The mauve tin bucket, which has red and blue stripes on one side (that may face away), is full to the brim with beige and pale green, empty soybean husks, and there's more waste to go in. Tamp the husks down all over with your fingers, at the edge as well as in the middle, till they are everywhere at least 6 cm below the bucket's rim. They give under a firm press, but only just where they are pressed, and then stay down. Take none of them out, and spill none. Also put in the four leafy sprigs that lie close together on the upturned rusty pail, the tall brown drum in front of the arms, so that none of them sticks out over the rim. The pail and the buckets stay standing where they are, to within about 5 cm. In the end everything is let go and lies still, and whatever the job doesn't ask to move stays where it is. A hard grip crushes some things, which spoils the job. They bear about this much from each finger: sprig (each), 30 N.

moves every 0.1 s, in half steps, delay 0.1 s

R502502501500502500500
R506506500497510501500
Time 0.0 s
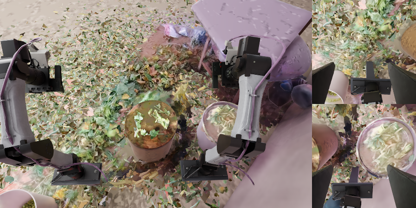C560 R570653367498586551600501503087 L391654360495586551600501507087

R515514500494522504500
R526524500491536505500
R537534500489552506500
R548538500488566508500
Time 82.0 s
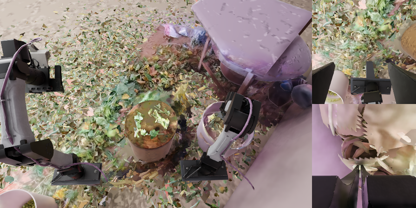C560 R606743376544589515431544443002 L391654360495586551600501507087

R515510485494504493500
R515508485494504493500
R514508486494504493500
R512508486494504493500
R514508486494504493500
R512508486494504493500
R512506486493504495500
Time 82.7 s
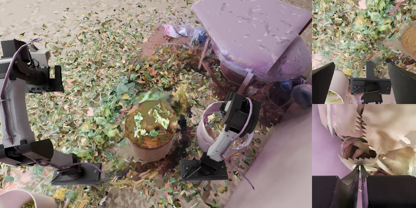C560 R607744376544589515431544442002 L391654360495586551600501507087

R512506486495504496500
R523504481495508491500
R534502475495512487500
R543500474493512484500
R552496474494514482500
R555494473494514482500
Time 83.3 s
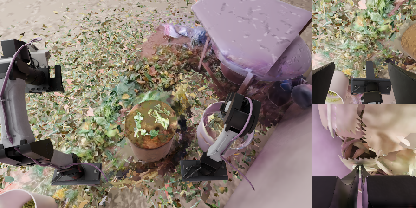C560 R607744376544588516431545443002 L391654360495586551600501507087

R558494474492514482500
R559496472492514484500
R563496472492514484500
R558496474492514484500
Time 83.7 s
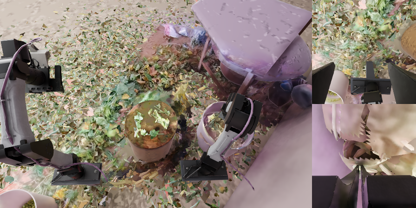C560 R609743376544588517431545443002 L391654360495586551600501507087

R561498473490514483500
R565500473490514483500
R563500472490514483500
R559502472488514482500
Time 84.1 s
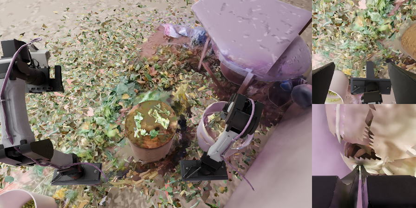C560 R611743376543589518431545443002 L391654360495586551600501507087

R555504471488516482500
R553504472488516482500
R553502472488516482500
R553504472488516482500
R553502472488516482500
R553504472488516482500
R553502472488516482500
R559498472489518480500
R567492474489520480500
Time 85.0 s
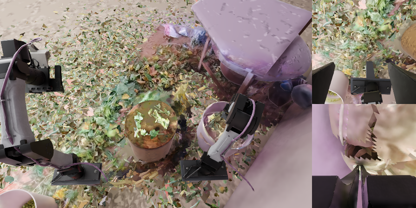C560 R611743376543589518431545443002 L391654360495586551600501507087

R572490471491522481500
R572490471491522481500
R564494470488520482500
R550496473489516485500
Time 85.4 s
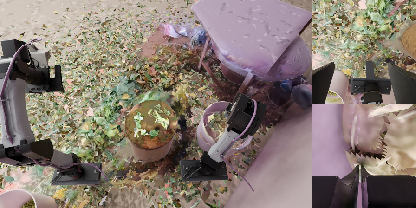C560 R617741376546587516429547447002 L391654360495586551600501507087

R549496477491516485500
R549496477491516485500
R546496478492516488500
R541496480492514488500
